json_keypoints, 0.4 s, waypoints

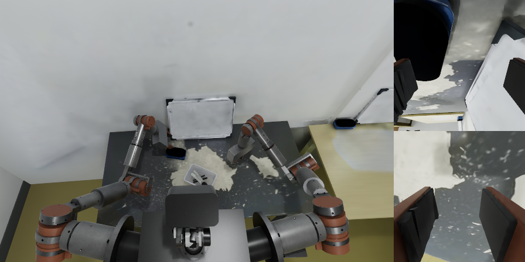R 440 -249 130, -1 0 -100, 57 -82 -1, 35. L 586 134 96, 9 -47 -88, 99 11 4, 72. Camera -132 -4 1270, 56 -2 -83, -3 -100 0
{"right": {"points": [440.8, -249.7, 250.0, 424.5, -226.5, 130.1, 455.7, -271.9, 129.8]}, "left": {"points": [574.9, 190.1, 201.3, 631.5, 139.2, 97.7, 540.2, 128.9, 93.7]}}

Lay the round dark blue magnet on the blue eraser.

{"right": {"points": [440.9, -249.8, 250.0, 424.6, -226.5, 130.2, 455.8, -271.9, 129.8]}, "left": {"points": [596.1, 270.0, 189.4, 673.5, 218.4, 100.9, 591.4, 178.4, 99.5]}}
